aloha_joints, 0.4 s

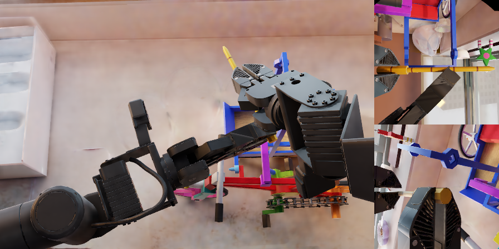R joints 50 -132 -48 -136 48 -2 48, 450 -48 307, 65 29 -70, -41 91 0, 8. L joints -37 54 -74 -130 135 -4 -3, 360 -84 295, 40 -91 -2, 0 -2 100, 14. Camera 159 0 909, 32 6 -94, 2 -100 -6
[-0.649, 0.949, -1.292, -2.267, 2.355, -0.074, -0.055, 0.13, 0.872, -2.310, -0.836, -2.381, 0.832, -0.042, 0.832, 0.07]

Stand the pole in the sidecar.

[-0.650, 0.949, -1.291, -2.269, 2.356, -0.074, -0.054, 0.00, 0.871, -2.306, -0.835, -2.382, 0.833, -0.045, 0.830, 0.25]
